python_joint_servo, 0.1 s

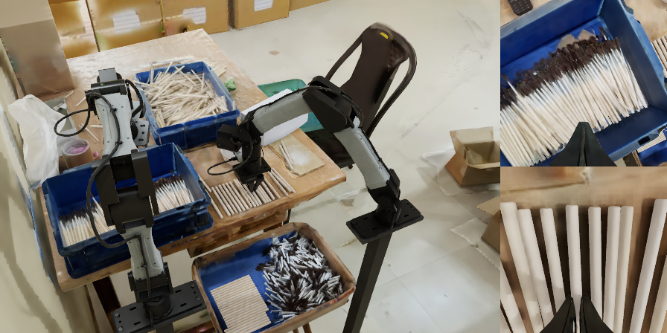R joints 43 127 89 -52 0 43, 297 -51 14, -1 0 -100, 0 -100 0, 7. L joints -7 83 87 -72 7 17, 314 268 271, 36 -17 -91, -43 -90 0, 0. Camera -587 363 981, 68 -31 -67, -42 -91 0
right.servo_j([0.748, 2.224, 1.553, -0.910, -0.006, 0.749])
right.gripper.move(0.007)
left.servo_j([-0.125, 1.441, 1.520, -1.250, 0.128, 0.290])
left.gripper.move(0.000)

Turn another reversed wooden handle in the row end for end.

right.gripper.move(0.020)
